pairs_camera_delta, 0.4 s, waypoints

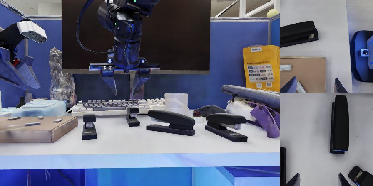R -41 -3 487, -10 79 60, 98 -3 21, 46. L -228 -15 381, 70 71 4, 3 2 -100, 45. Camera 117, 0 -100 -4

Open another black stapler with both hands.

R: position x=-47 y=+5 z=-98 rotation rx=+7.2 ry=-2.8 rz=+2.5 grip=+9 | L: position x=+0 y=+0 z=+0 rotation rx=+0.0 ry=+0.0 rz=-0.2 grip=-1
